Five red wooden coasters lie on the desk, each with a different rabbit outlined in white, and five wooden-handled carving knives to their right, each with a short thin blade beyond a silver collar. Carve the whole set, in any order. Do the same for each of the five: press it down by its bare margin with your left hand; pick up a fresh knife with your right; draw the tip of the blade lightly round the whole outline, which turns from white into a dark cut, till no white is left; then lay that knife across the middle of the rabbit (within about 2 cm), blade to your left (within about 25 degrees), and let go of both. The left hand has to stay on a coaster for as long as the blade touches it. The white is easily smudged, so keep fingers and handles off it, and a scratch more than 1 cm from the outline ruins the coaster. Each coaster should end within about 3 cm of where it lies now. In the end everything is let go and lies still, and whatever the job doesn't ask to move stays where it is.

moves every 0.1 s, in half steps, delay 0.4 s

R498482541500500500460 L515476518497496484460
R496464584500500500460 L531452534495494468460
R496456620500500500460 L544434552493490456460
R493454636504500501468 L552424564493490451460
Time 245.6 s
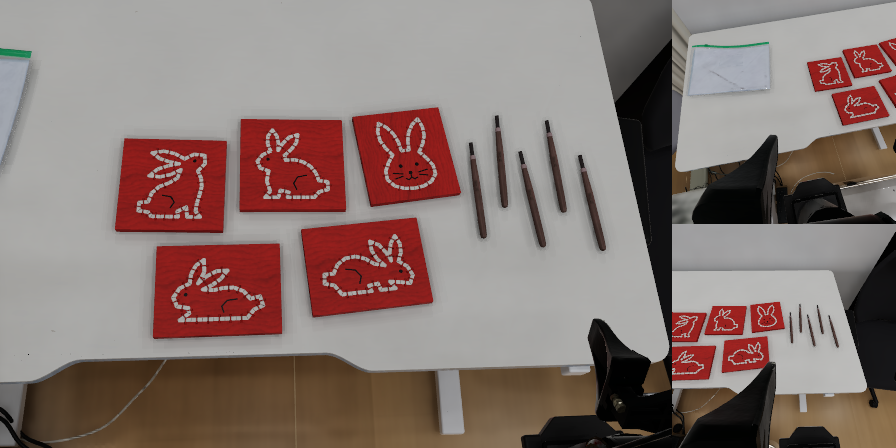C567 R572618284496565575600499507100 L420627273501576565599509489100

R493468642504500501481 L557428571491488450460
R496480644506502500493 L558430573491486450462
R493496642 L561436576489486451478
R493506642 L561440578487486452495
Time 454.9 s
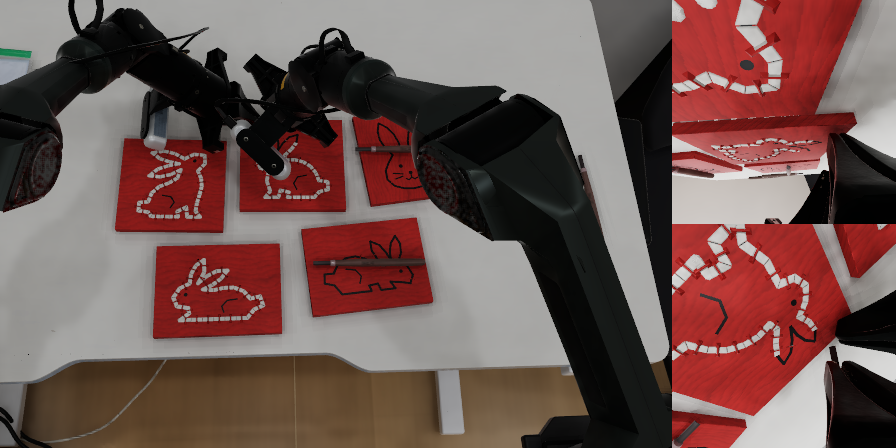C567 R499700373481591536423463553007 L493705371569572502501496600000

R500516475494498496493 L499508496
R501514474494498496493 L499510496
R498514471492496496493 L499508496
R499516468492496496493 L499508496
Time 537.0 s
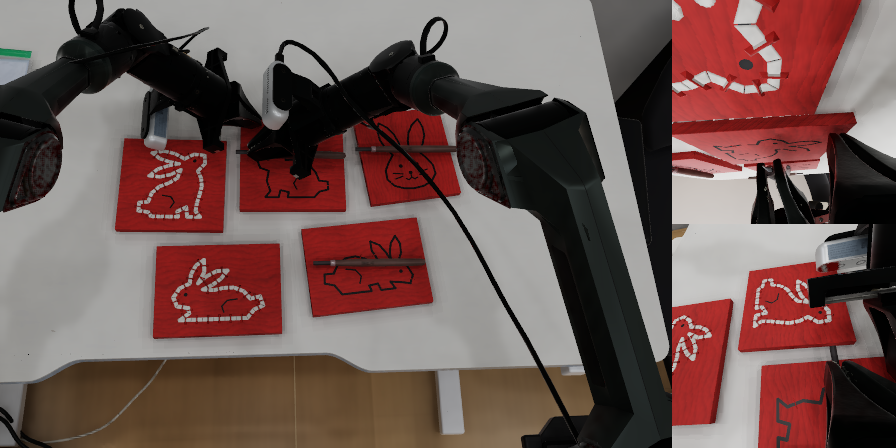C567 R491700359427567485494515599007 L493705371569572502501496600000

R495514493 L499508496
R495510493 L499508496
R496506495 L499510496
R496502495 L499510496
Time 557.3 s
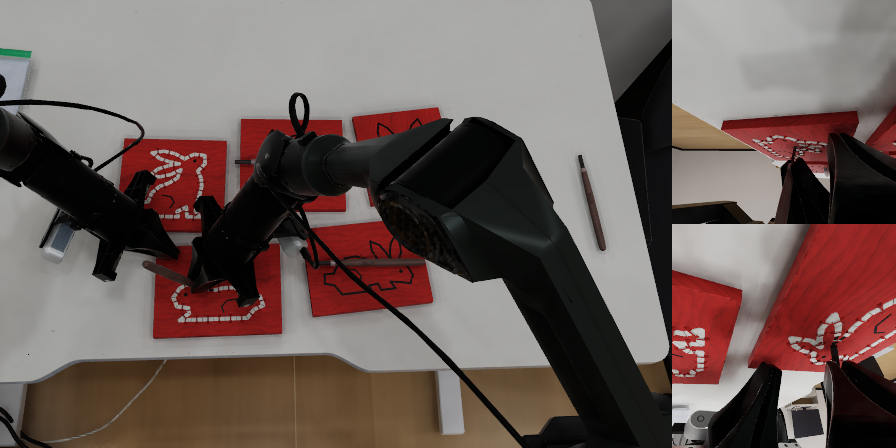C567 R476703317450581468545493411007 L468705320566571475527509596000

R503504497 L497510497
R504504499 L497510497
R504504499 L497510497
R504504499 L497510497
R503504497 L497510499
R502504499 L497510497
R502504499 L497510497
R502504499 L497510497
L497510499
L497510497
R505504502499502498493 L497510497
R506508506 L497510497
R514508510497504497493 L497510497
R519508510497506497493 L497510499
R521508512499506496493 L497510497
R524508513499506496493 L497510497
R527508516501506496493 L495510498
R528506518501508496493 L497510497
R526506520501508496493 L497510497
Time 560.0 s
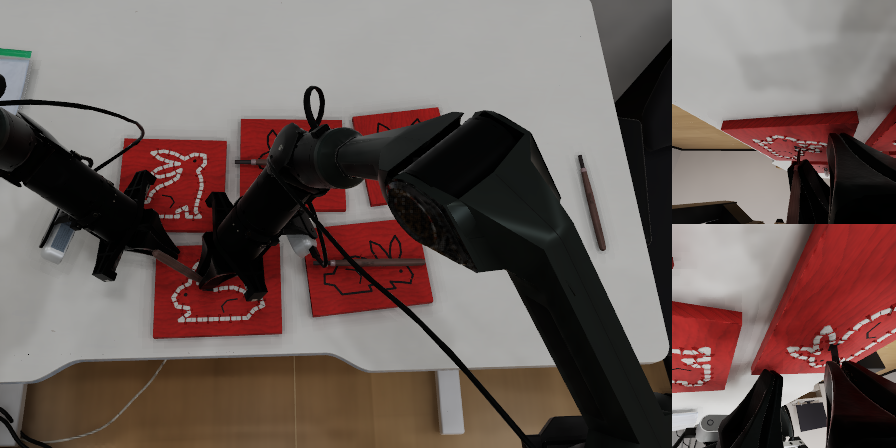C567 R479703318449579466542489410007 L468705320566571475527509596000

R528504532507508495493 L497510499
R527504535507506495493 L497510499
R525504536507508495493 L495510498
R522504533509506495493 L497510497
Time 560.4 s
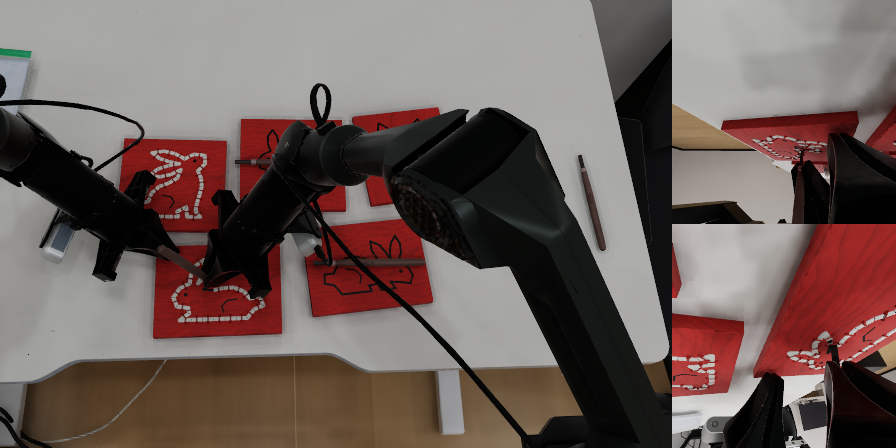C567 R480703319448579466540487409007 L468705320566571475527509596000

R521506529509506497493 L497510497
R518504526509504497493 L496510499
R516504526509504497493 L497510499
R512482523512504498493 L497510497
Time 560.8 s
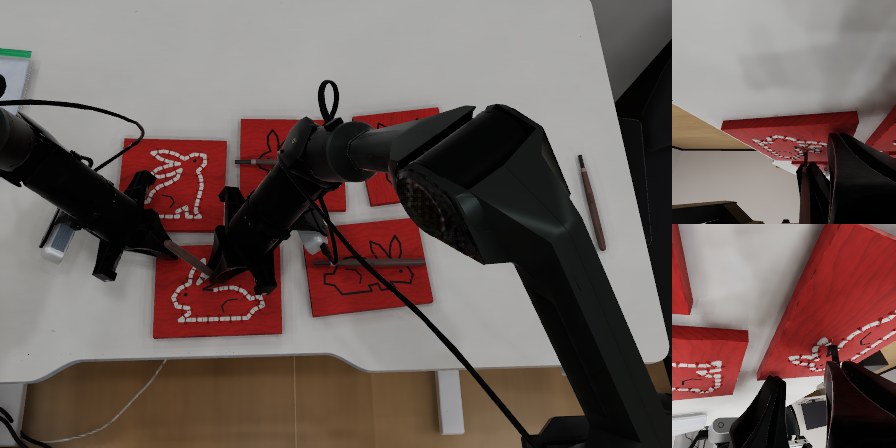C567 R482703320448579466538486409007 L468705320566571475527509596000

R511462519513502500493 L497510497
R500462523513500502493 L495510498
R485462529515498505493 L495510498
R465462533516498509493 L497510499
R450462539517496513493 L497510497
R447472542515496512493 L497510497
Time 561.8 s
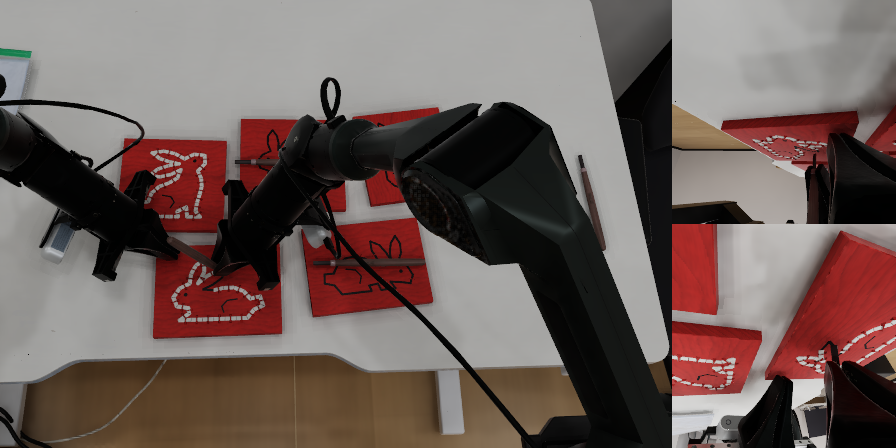C567 R482703323449581471538492408007 L468705320566571475527509596000

R485500512 L497510499
R488504508503500501493 L497510499
R491508503 L497510497
R495508493501500497493 L497510497
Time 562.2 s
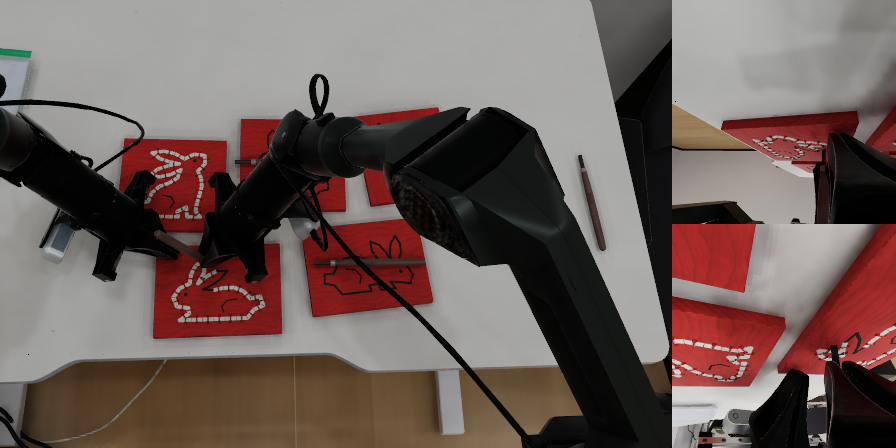C567 R479703325447580472540494408007 L468705320566571475527509596000

R500508483501498496493 L497510497
R499508479 L497510497
R500508475499498496493 L495510498
R498506471499496496493 L497510497
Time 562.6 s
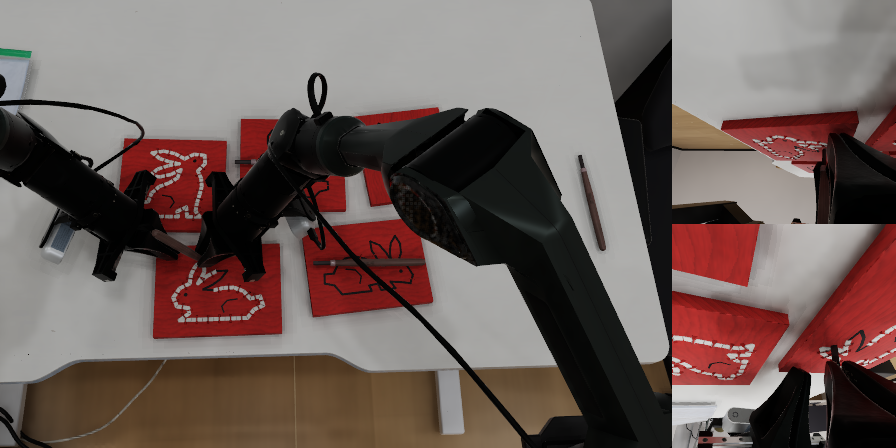C567 R478703325447580471540494409007 L468705320566571475527509596000

R497506467499494496493 L497510497
R495506462499492496493 L496510499
R491504457499492496493 L497510497
R488504455497490497493 L497510497
R486504454497490497493 L497510497
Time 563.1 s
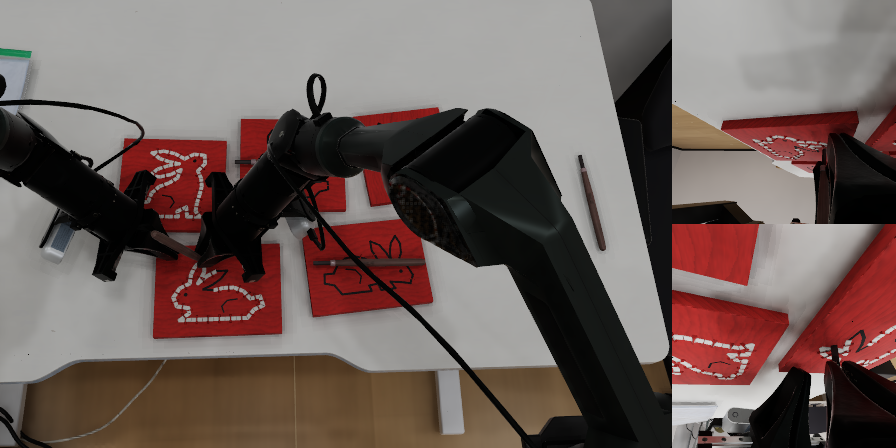C567 R478703325447580472540495409007 L468705320566571475527509596000

R488504455495490498493 L495510498
R494506458495492498493 L497510497
R500506464495494498493 L497510499
R501506468495494498493 L495510498
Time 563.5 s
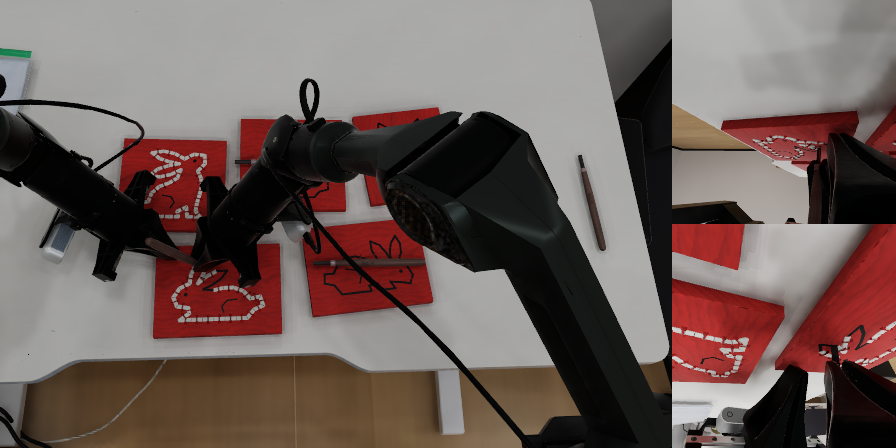C567 R476703323448581472542496409007 L468705320566571475526509596000

R500504475497496497493 L497510497
R500502475 L497510497
R498490482497496499493 L495510498
R497476486500498500493 L496510499
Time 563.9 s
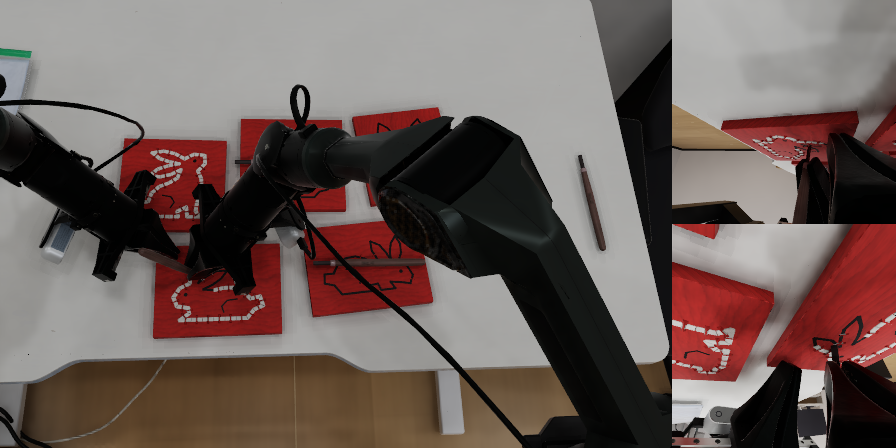C567 R475703321448581471544496410007 L468705320566571475526509596000

R497480486 L497510497
R497484486 L497510497
R495486493 L497510499
R495484493 L497510497
R495484493 L496510499
R495486493 L497510497
R495486493 L497510497
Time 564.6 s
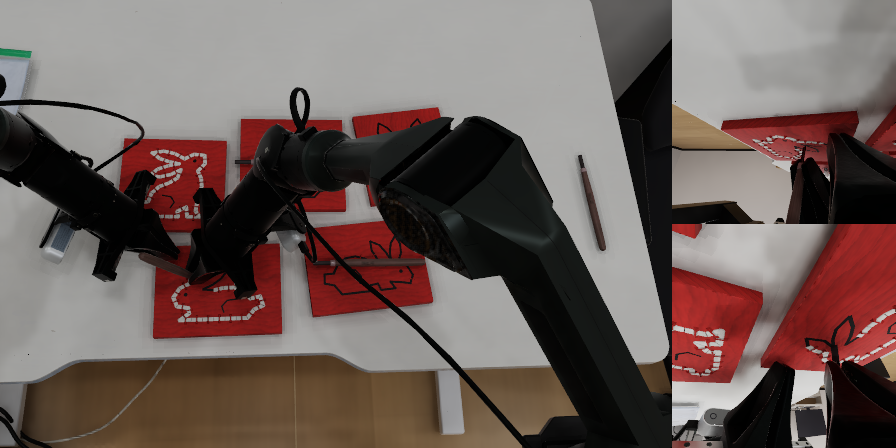C567 R475703319449581470544495410007 L468705320566571475526509596000

R494486496 L496510499
R494486500 L497510497
R493486505 L497510497
R494488508 L497510499
R494488508 L496510499
R494488508 L497510497
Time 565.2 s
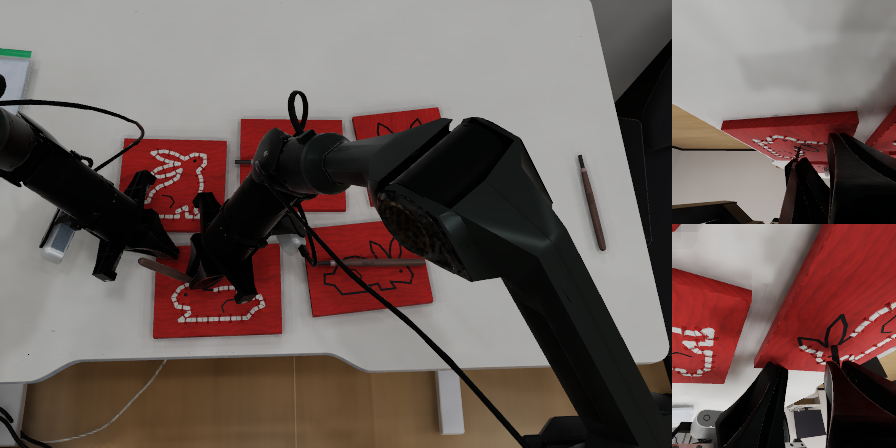C567 R476703318450581469545494411007 L468705320566571475526509596000

R494490508 L497510497
R496494506 L497510497
R498496505 L497510497
R497496503 L497510497
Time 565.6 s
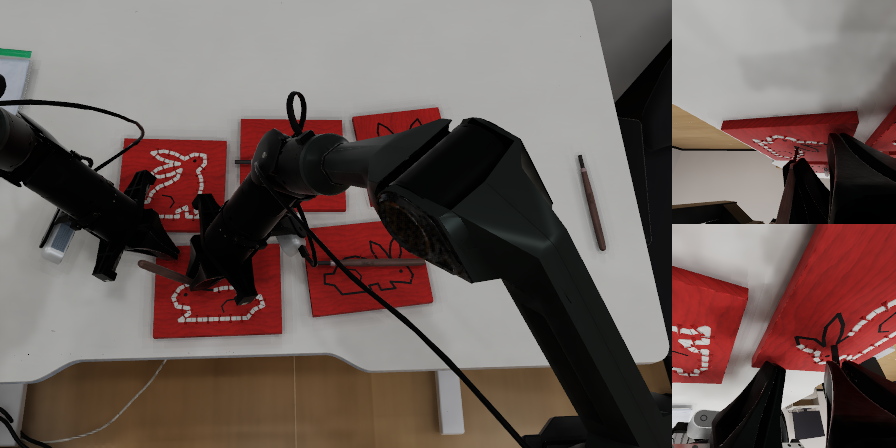C567 R476703317450581469545494411007 L468705320566571475526509596000

R497496503 L497510497
R497498503 L497510497
R497498503 L497510497
L495510498
L497510497
L497510497
L497510497
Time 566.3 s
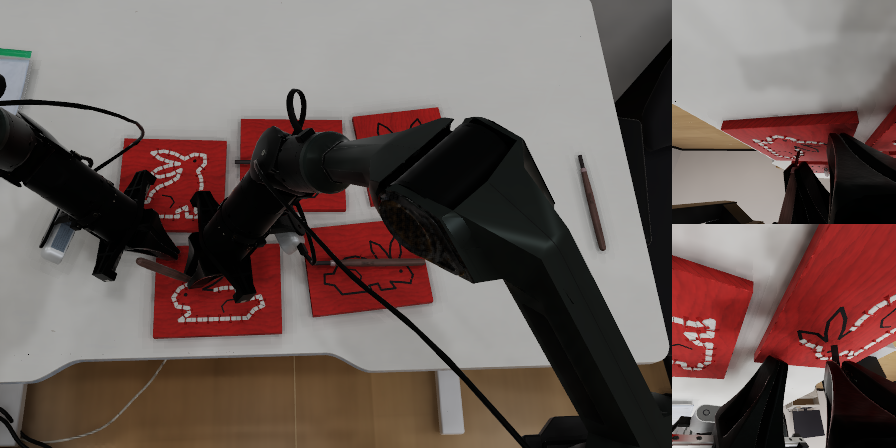C567 R475702318450581470545495411007 L468705320566571475526509596000

R502508499 L495510498
R502516499498500501493 L497510497
R504520501 L497510499
R508524504497502499493 L496510499
R515522507497504497493 L495510498
R521516512497504497493 L497510497
R521512512497504497493 L497510497
R519512510 L497510497
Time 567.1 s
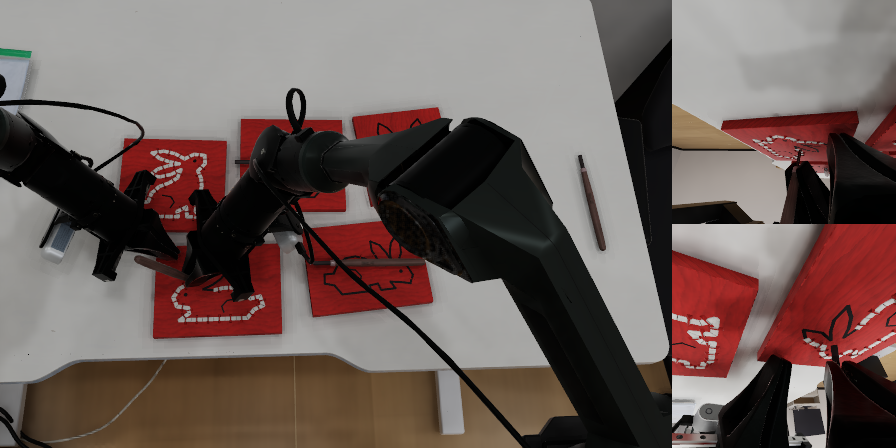C567 R475702318449581470545495411007 L468705320566571475526509596000

R517512507497504497493 L496510499
R517512505 L495510498
R518514502 L497510497
R519514500497502497493 L497510497
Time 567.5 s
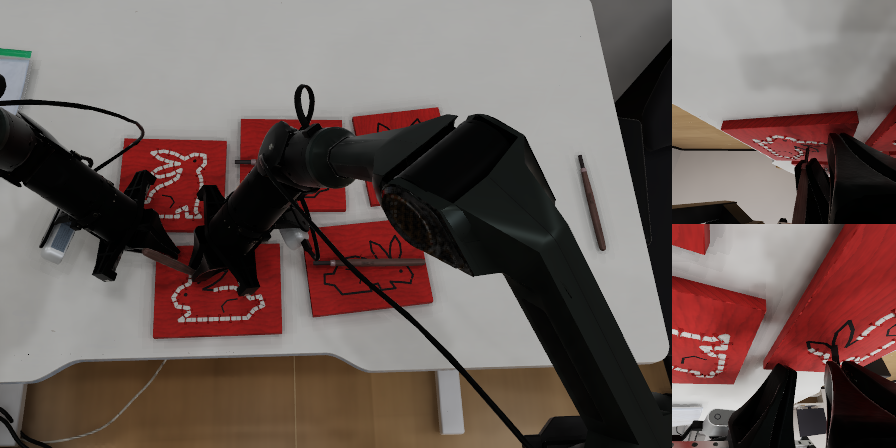C567 R477703321449581470543494410007 L468705320566571475526509596000

R521514499 L497510497
R523514498496504495493 L497510497
R523514498496504495493 L497510497
R523514498496504495493 L497510497
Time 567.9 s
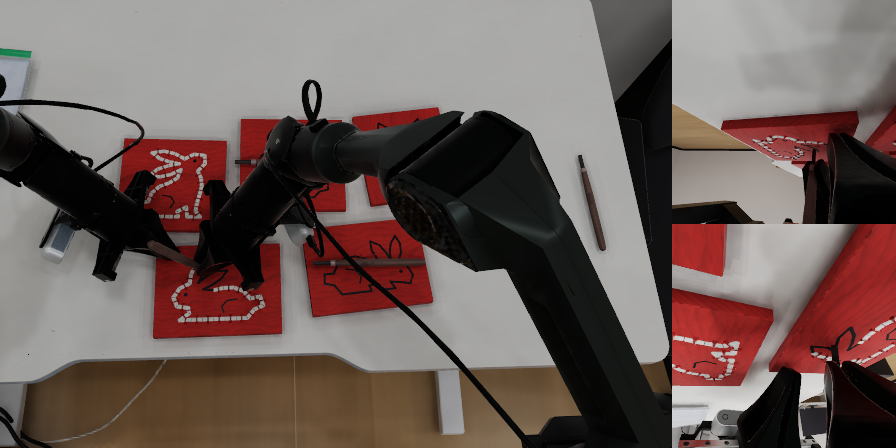C567 R478703322448580471541494409007 L468705320566571475526509596000

R527514497496504495493 L497510497
R528514494496504495493 L495510498
R530514494496504495493 L497510497
R528514494496504495493 L497510499
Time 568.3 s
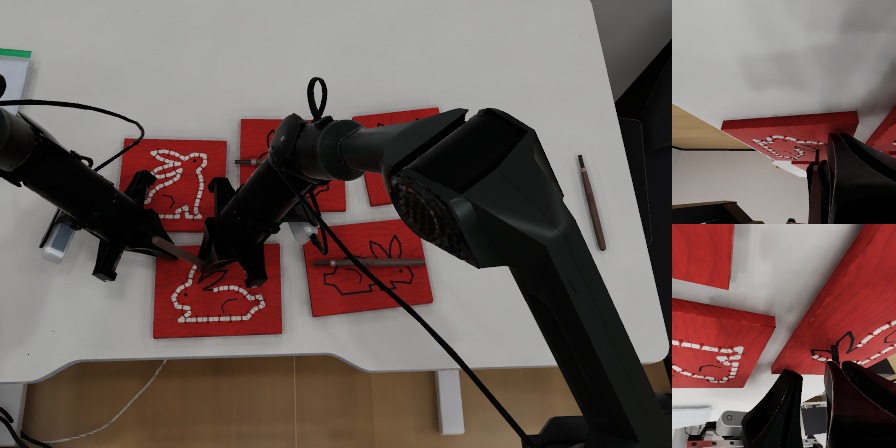C567 R479703323448580471540493409007 L468705320566571475526509596000

R526514495496502495493 L497510497
R526514495498502494493 L495510498
R523514494498502494493 L497510497
R521514495 L497510497
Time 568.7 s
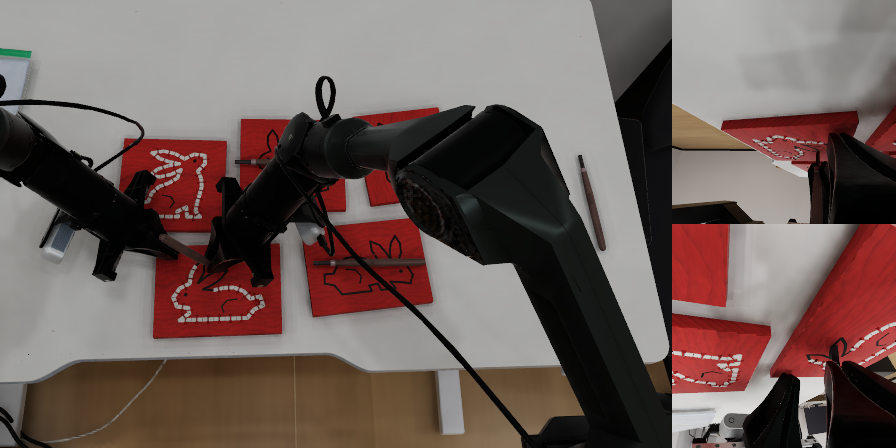C567 R481703323448580471538491408007 L468705320566571475526509596000

R515512495 L497510497
R513512495 L497510497
R511490494502498499493 L496510499
R507470495504498501493 L497510497
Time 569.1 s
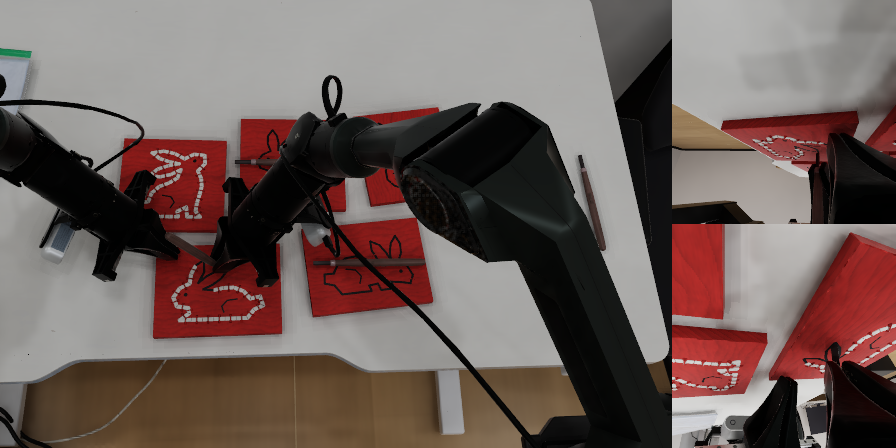C567 R483703323448580471537490408007 L468705320566571475526509596000

R494468502507498502493 L497510499
R482474510510496505493 L497510497
R471490514510494505493 L495510498
R461496516511494507493 L497510497
R461508516508496506493 L497510497
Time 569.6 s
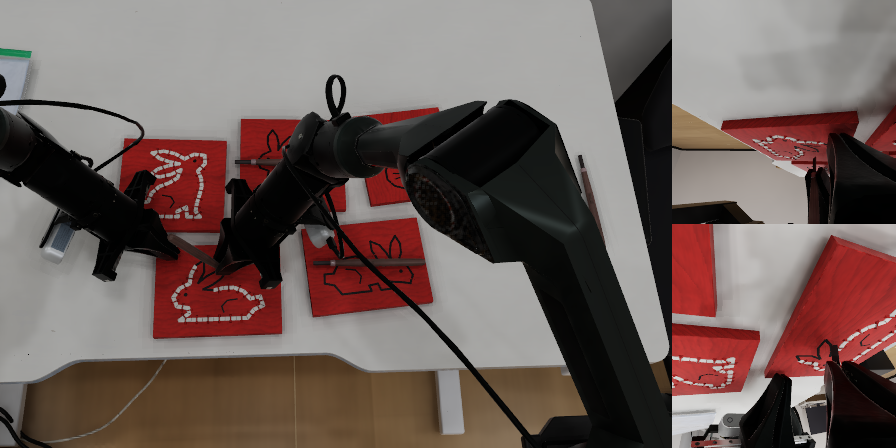C567 R484701322448580471537490408007 L468705320566571475526509596000

R472526512505496502493 L497510497
R485530505 L497510497
R494526502 L497510497
R497524499 L497510497
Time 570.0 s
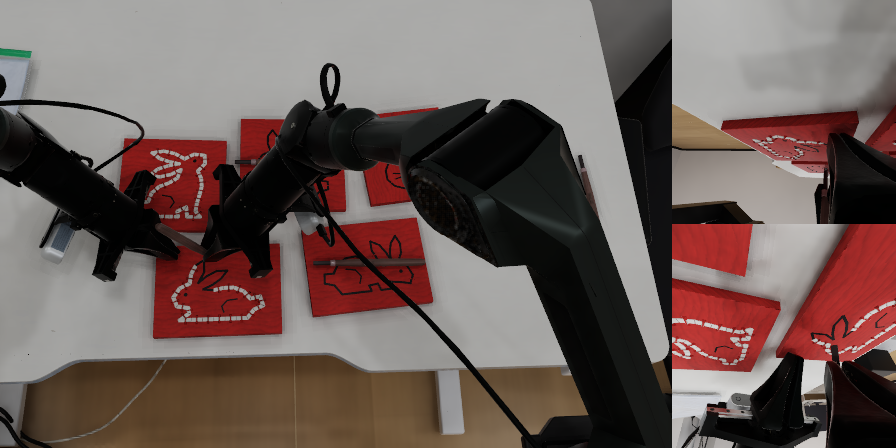C567 R479697325446580474539496408007 L468705320566571475526509596000

R496526499 L497510497
R494528496499498498493 L495510498
R493526492 L497510497
R490518484499496498493 L497510497
